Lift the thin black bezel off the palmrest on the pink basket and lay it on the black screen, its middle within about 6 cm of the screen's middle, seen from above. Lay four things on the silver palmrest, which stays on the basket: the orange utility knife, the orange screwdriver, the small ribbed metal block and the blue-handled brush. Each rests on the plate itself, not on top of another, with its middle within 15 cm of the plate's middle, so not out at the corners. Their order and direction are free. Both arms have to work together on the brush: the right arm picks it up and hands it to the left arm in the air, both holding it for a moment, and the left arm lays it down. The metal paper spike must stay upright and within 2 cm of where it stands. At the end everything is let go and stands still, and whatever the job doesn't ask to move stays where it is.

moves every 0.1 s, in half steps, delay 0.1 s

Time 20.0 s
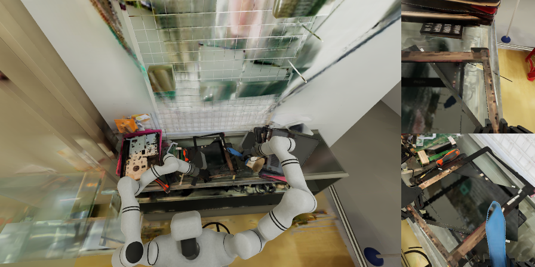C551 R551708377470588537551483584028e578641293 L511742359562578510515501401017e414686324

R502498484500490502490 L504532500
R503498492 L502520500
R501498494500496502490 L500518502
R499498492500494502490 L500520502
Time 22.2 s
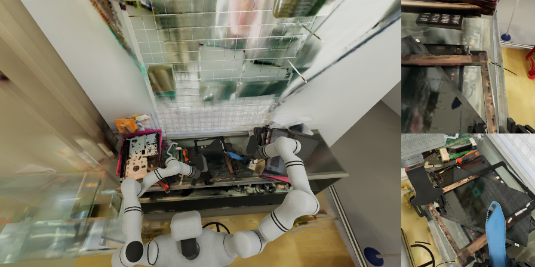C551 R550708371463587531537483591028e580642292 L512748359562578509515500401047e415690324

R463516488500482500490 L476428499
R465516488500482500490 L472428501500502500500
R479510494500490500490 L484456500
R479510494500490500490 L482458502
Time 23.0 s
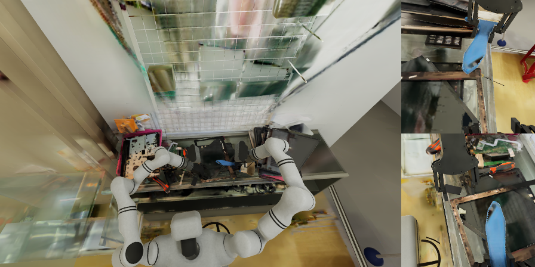C551 R537713366457588521514484598028e578643296 L504725359563577508513500401054e411678322

R471512491500486500490 L496438498
R467514488500482500490 L498428500500504498500
R479510494500490500490 L498454498
R477512493500490500490 L502464498
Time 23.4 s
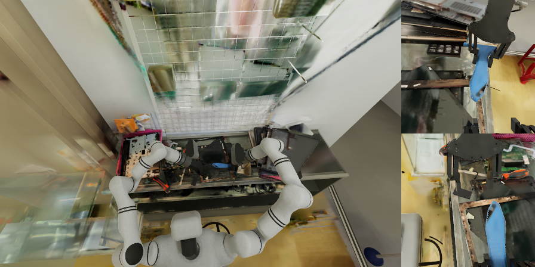C551 R531716364455588516504484599028e577643298 L503713359564577507511500401054e413672322

R471512491500484500490 L504466498
R469512489500484500490 L508464499
R479510494500490500490 L506474499
R482508496500492500490 L502484498
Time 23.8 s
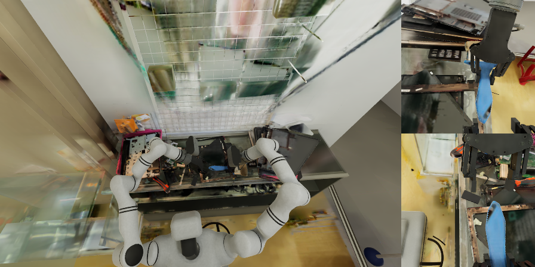C551 R526718362454588512495483599028e577644300 L503708359564577507511500401054e415669322

R484506496500492500490 L500492496
R484506496500492500490 L500496496
R486506497500494500490 L502496498
R486504497500494500490 L500496498
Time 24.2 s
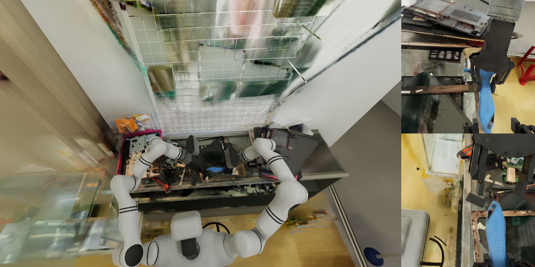C551 R523719361453588510490483598028e576644301 L503707359564577507511500401054e416669322

R486504497500494500490 L500496498
R488504497 L500496498
R494502499 L500496498
L502496496
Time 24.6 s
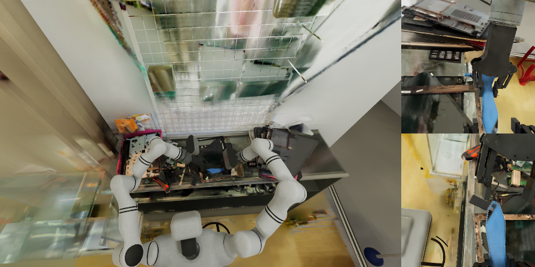C551 R521720360453588508487484598028e575644302 L503707359564577507511500401054e416669322

L502496496
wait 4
L512516499
L526532499
L530542499
L526536501
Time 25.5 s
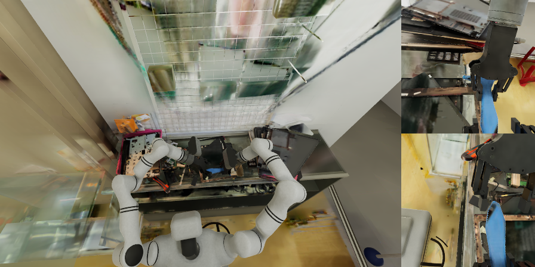C551 R521720360453588508487484598028e575644302 L507710358564576507511500401054e417670322

L522530500
L514522501
L512518501
L510518503
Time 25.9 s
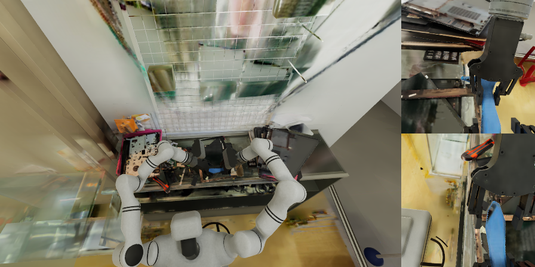C551 R521720360453588508487484598028e575644302 L511715358564576507511500401054e419673323

L510518501
L510516501
L510514503
L508514503
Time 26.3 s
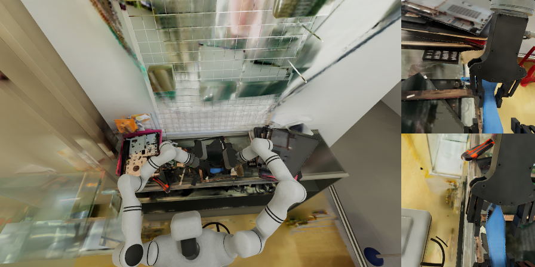C551 R521720360453588508487484598028e575644302 L513718358564576507511500401054e420675324

L506512503500500500460
L504510500500500500460
L502508502500500500460
L500506498500500500469
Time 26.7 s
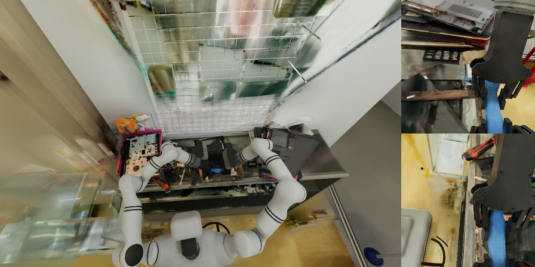C551 R521720360453588508487484598028e575644302 L514718359564576507511500401032e421675324

L500506498500500500469
L498504498500500500469
L498504498
L498504498
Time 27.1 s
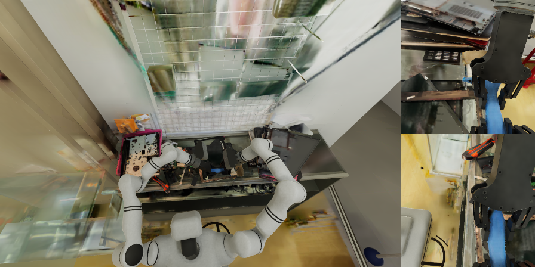C551 R521720360453588508487484598028e575644302 L514719359565576508511500401032e420676324

L498504498
L498504498
L500504498
L500504498
R500498502500498502522
R500498502500498502522
R500500500500500500518
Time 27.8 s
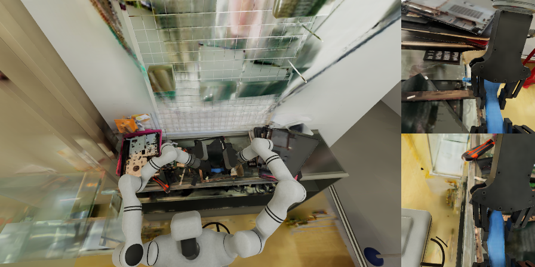C551 R521719361452587508487483598037e575645303 L514719359565576508511500401032e420676324

R503506492
R505506490
R507506493
R507506493
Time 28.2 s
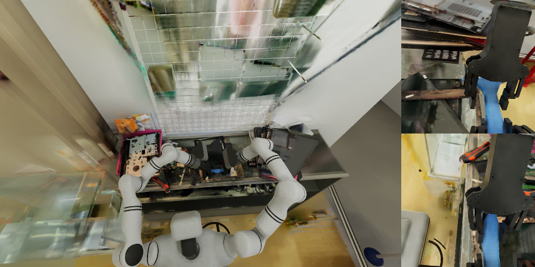C551 R520719361451587509487483598048e576644302 L514719359565576507511500401032e420676324

R517486490493508505500
R530464487491518513500
R540452486488524517500
R542450480486526519500
R547450475486528519500
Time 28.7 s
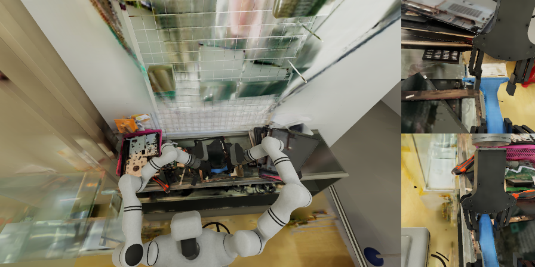C551 R525710360443582511502488599048e579644298 L514719359565576507511500401032e420676324

R549452471486528519500
R543458472488524517500
R539466476490520515500
R524484482493510507500
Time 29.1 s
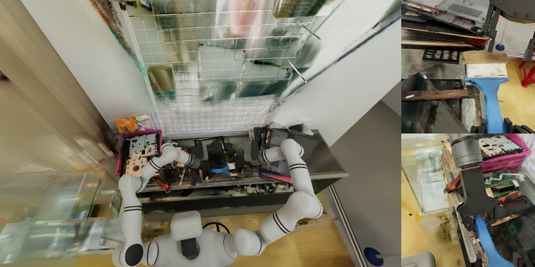C551 R533700356435574517522497597048e582643290 L514719359565576507511500401032e420676324

R511500489
R503506490
R503506490
R503506490
R503506490
R503506490
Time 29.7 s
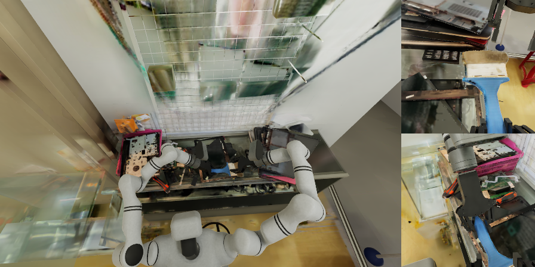C551 R535698355433572518525499597048e583643288 L514719359565576507511500401032e420676324

R503506494
R502504496
R500502498
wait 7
L475492505500492500490
L452484513500482500490
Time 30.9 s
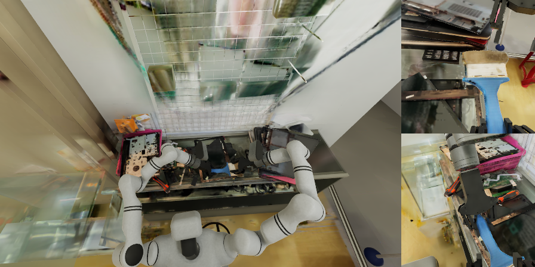C551 R535699354434573517525500597048e583643288 L514719359565576508512500401032e419676324

L433480523502476500490
L429480523502474500490
L427482522502474500490
L427484522504476500490
